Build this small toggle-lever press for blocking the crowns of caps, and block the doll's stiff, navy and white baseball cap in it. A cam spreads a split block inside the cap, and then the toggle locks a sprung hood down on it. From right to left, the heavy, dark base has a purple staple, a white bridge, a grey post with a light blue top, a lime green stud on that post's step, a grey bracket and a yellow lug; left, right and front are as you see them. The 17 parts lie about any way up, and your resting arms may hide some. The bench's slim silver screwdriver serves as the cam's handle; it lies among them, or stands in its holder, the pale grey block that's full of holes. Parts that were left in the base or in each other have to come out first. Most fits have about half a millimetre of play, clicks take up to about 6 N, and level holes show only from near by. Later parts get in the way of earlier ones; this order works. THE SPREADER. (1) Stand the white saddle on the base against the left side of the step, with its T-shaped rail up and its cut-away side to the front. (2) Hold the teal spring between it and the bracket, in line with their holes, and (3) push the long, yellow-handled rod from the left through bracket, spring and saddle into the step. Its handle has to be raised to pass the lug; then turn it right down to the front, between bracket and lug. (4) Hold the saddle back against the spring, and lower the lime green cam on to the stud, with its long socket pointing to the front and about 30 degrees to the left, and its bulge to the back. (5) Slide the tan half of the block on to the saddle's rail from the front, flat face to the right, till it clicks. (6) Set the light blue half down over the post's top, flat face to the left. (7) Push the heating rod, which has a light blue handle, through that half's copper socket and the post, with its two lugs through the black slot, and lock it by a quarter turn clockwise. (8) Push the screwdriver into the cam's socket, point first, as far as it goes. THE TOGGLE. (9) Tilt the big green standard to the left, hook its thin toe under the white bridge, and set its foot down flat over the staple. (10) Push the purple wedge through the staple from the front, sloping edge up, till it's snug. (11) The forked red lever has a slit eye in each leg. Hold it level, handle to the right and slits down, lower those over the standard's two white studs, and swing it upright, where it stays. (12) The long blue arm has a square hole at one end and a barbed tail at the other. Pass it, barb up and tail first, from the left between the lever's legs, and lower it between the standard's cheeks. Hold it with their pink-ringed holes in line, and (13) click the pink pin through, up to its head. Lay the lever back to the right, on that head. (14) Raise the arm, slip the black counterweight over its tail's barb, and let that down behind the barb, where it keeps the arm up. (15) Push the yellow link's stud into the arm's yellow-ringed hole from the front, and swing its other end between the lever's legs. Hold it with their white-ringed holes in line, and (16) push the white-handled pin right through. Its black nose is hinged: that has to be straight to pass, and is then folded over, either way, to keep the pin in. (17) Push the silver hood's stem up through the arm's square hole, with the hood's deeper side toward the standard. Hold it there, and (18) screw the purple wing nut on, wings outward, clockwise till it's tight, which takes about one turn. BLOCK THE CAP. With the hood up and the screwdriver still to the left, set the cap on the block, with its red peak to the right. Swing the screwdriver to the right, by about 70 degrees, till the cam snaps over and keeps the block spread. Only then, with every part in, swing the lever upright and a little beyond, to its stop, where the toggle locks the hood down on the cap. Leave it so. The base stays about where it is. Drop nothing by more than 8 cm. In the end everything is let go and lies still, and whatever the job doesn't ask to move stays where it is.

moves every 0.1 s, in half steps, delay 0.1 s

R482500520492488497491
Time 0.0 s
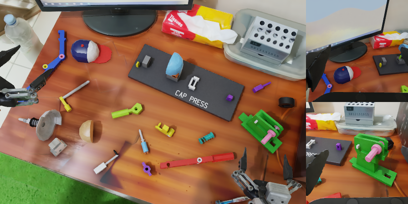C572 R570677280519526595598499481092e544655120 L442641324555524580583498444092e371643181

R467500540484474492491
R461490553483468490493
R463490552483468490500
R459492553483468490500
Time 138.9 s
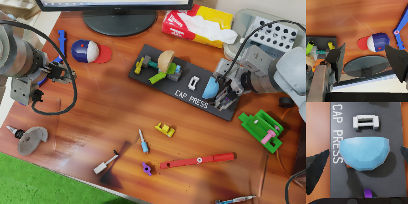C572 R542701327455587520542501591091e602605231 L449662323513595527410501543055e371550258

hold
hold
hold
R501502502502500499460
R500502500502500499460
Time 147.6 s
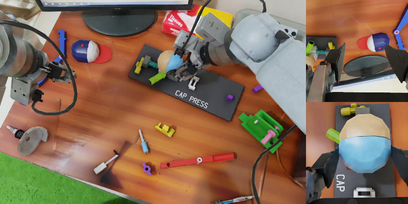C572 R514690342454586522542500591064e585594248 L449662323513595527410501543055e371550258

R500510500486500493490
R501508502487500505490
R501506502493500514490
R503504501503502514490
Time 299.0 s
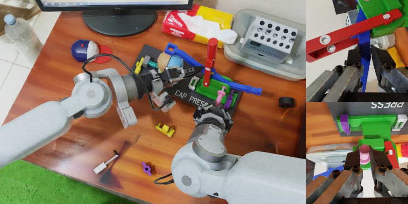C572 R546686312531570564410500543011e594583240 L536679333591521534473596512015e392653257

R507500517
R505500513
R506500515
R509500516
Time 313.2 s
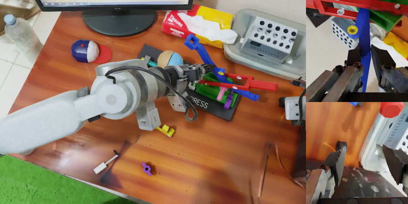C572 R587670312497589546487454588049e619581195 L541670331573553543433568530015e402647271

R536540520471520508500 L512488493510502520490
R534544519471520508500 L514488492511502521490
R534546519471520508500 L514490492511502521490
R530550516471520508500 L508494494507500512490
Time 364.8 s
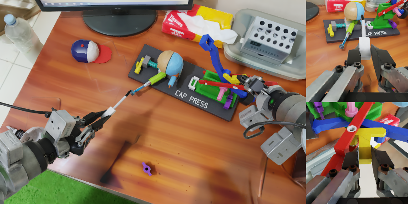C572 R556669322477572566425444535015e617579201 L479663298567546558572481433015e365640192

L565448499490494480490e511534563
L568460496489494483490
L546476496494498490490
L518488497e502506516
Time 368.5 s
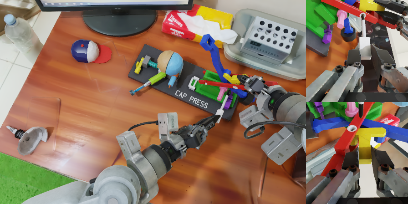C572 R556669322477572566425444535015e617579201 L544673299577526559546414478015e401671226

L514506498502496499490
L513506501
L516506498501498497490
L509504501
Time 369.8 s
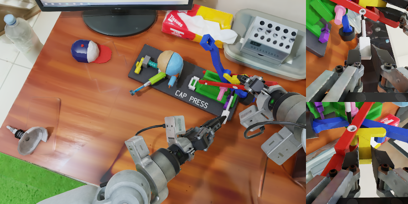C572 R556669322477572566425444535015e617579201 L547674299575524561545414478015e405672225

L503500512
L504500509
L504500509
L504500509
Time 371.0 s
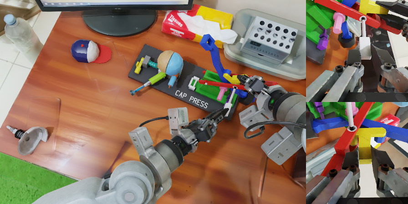C572 R556669322477572566425444535015e617579201 L549675304575524561545414478015e408673228

hold
L502500506
L503500507
L504500509
L505500511
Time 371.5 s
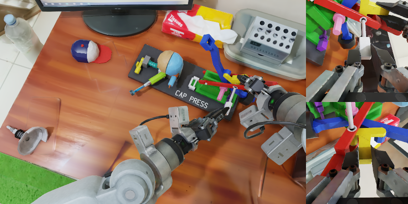C572 R556669322477572566425444535015e617579201 L550675305575524561545414478015e408673228

L503500507
hold
hold
hold
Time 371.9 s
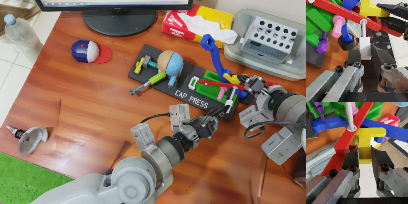C572 R556669322477572566425444535015e617579201 L550675306575524561545414478015e409673229

R499500498500502500514
R497500499500502500508
R497500499500500500506
R491504495
R495496489
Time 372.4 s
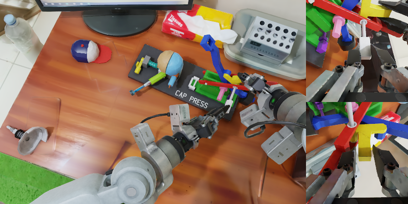C572 R557668322478571567425444536022e617579201 L550675306575524561545414478015e409673229

R499486481
R508468467
R511454454
R507468469
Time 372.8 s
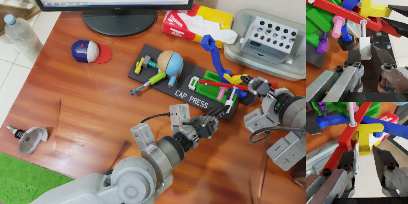C572 R559663317478572566425444536022e618578196 L550675306575524561545414478015e409673229

R497488488
R494502496
R497502497
hold
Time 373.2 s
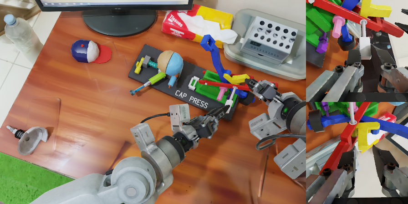C572 R558661315478571566425444535022e619578192 L550675306575524561545414478015e409673229

hold
L502498506
L506498510
L506500510
L505500511
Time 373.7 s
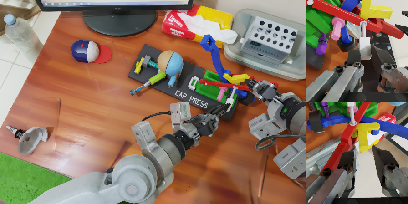C572 R558661315478572566425444535022e619578192 L551675307575524561545414478015e410673230

L505500513
L505500511
L502500506
Le497496510
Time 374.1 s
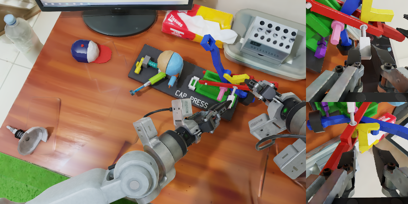C572 R558661315478572566425444535022e619578192 L552675309576524561545414478015e411673231

Le496496510
hold
hold
hold
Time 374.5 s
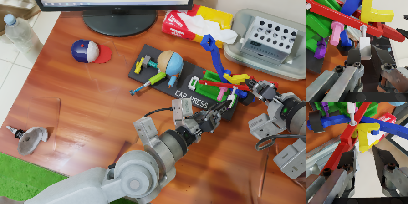C572 R558661315478572566425444535022e619578192 L552675309576524561545414478015e411673232

L502500506
L506498510
L507498512
L507498512
L507498512
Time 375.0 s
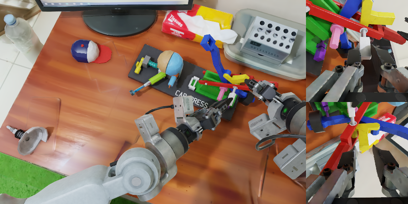C572 R558661315478572566425444535022e619578192 L552675311575524561546414478015e412673233

L506498510
L504498505
Le497496510
Le497496510
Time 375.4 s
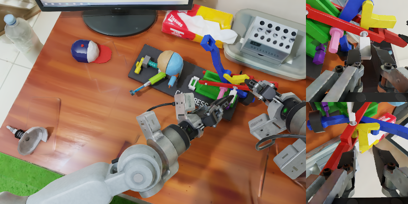C572 R558661315478572566425444535022e619578192 L553674312575524561546414478015e413673234

hold
hold
hold
L504498505
L506500508
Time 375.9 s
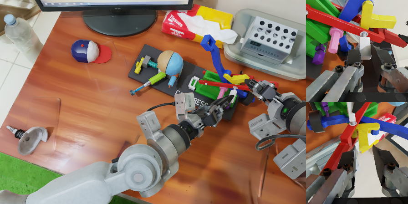C572 R558661315478572566425444535022e619578192 L553674313575524561546414478015e413672235

L506500510
L506500510
L505500507
hold
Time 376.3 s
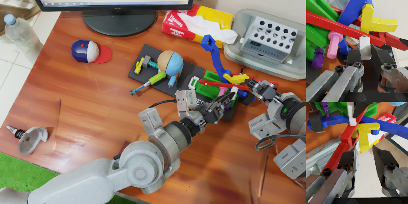C572 R558661315478572566425444535022e619578192 L554674314575524561546414478015e414672237

hold
hold
R501474508488504496478
R504446516474506494478
R504434535473506492485
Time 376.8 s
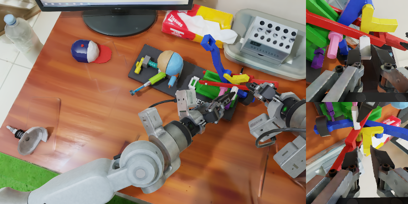C572 R558659315480579558425450543000e617574197 L554674314575524561546414478015e414672237

R511456539470508491500
R513484536468508490500
R515492541468508490500
R514504540468508490500e447486597
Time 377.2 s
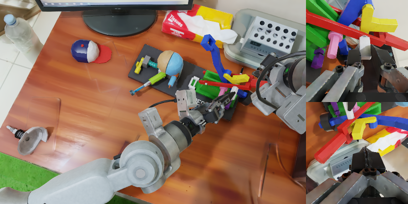C572 R559655320488592537425467558000e609566214 L554674314575524561546414478015e414672237

R515508541468510490500e441498598
R513524536467510492500
R513532536467510492500
R514544529473508492500
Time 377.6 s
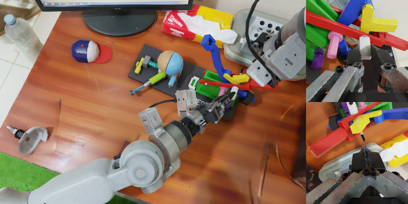C572 R560658325495598517427485566000e599566230 L554674314575524561546414478015e414672237

R512546523480506493500
R511540515485506495500
R507532512490504497500
R504520509493502499500e470500523
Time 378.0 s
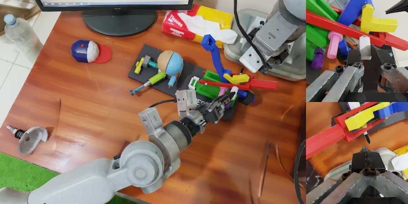C572 R562667328499600503429498570000e589570243 L554674314575524561546414478015e414672237

R504518505e478492515
R505512507
R503512503
R499512503
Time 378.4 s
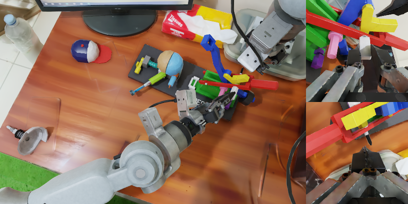C572 R562670329500600500429500571000e585570246 L554674314575524561546414478015e414672237

R501516502
R501516502
R501512502
R501504502
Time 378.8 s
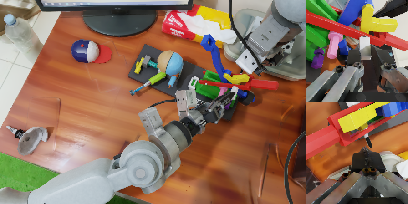C572 R562673328500600500429500571000e585571246 L554674314575524561546414478015e414672237

hold
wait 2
R498508505
R494514507
R492520506
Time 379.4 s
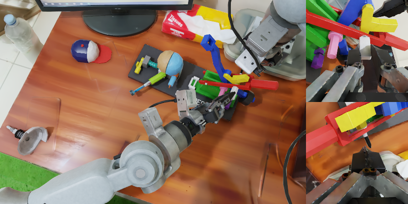C572 R562674329500600500429500571000e585572246 L554674314575524561546414478015e414672237

R492520507
R490520502
R488520496
R485518491
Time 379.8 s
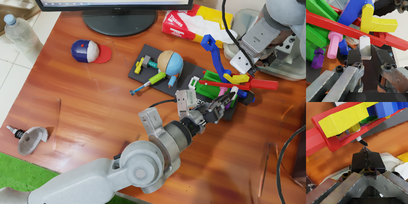C572 R560678330500600501430500571000e583574248 L554674314575524561546414478015e414672237

R484516487
R489490489
R495466493
R501448497
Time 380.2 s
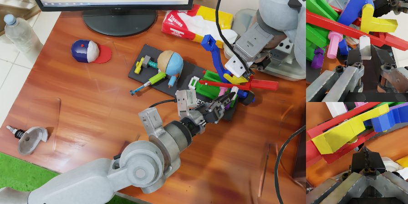C572 R558677329500600500430500571000e583573248 L554674314575524561546414478015e414672237

R501446502
R501466502
R498486501
hold
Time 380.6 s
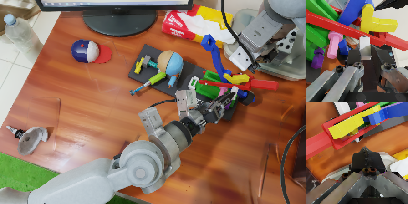C572 R558670329500600500429500571000e584570247 L554674314575524561546414478015e414672237

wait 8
L501500502500498500520
L500500500502498499520
L500500500502498499518
L497508499498500501507
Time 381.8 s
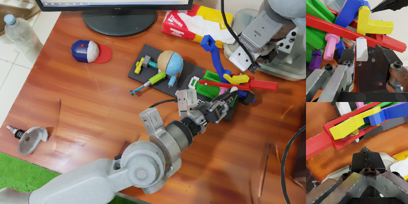C572 R558670329500600500429500571000e584570247 L555673315575523562545414477033e414672236

L485502491
L473496483
L463470472
L456448466
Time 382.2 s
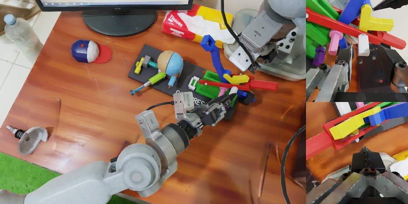C572 R558670329500600500429500571000e584570247 L550673311575525561546414478034e411672235

L471456477
L492480490
hold
hold
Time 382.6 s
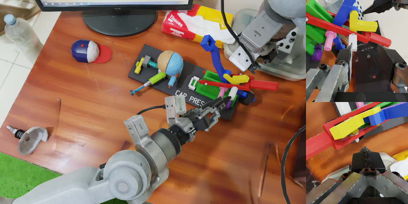C572 R558670329500600500429500571000e584570247 L547667309575524561545413478034e406671234

hold
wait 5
R500486500500500500540 L469504498506512508515
R500470500500500500540 L441508492509522516515
R501476502502500499540 L452500500509514511512
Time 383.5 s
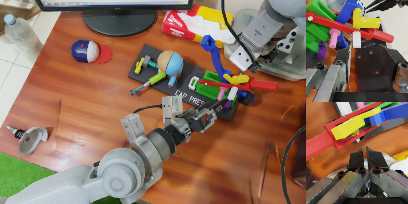C572 R558667329500600500429500571024e584569246 L541669308578527556549417472045e400667236

R501466502502500499525 L465496495508518510500
R500452500500500500512 L459502489509526516500
R500436504501500502506e488460492 L440502501513526521500
R502436506e486456493 L442498496515528520500
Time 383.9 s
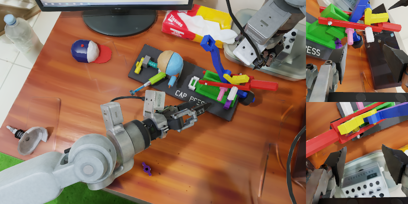C572 R557658328498600500429499571049e584564244 L532671306583533545552425459049e385657240

R489466483511488495500 L438504495515528520500
R468498459519474494500 L433504495513528521500e436432513
R452522435518466497500 L430506494512528519500e439428510
R450528436516466498500 L430506494512528519500
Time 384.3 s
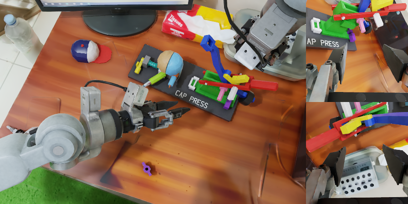C572 R553655324500599512420493560049e588556237 L519672304586542531551437442049e372643244

R467520457510480498500 L454508499508516514500
R467524457510480498500 L456504503507514512500
R464528454514476498500 L444508490508522514500
R465526452511480500500 L449506502508516514500e467430516
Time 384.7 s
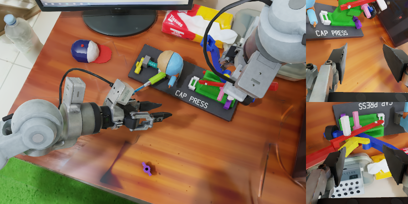C572 R546659316499598522411489545049e594555230 L508674302584549521548446431049e364631246

R463528452511480500500e529516475 L452506500507516512500e474432515
R461530453514476498500e531522474 L447508492508522514500
R457532448511478500500 L445512499508518514500
R456534447511478500500 L447508498507516512500
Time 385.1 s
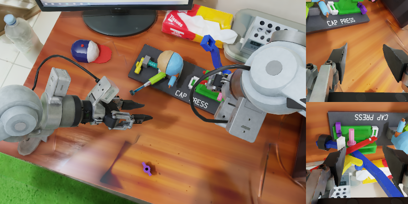C572 R539664307497595530406487531049e600558225 L497676302582556513544455422049e358618247

R457536448513478499500 L443510493506518515500
R457540442510478498500 L443510498506518515500
R458538444513478499500 L445510497508518514500e487452501
R455540443513476499500e519532492 L440512496508520514500e488450498
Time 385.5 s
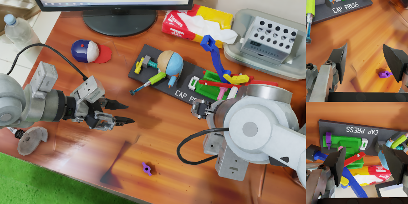C572 R533669300493592539402486517049e603560222 L487678300577563506538462416049e356610246

R456540440511478500500 L443510498508518514500
R454540441511478500500 L443510498508518514500
R457540442513476499500 L439510495508520514500
R459540441510478498500 L443510498506518515500
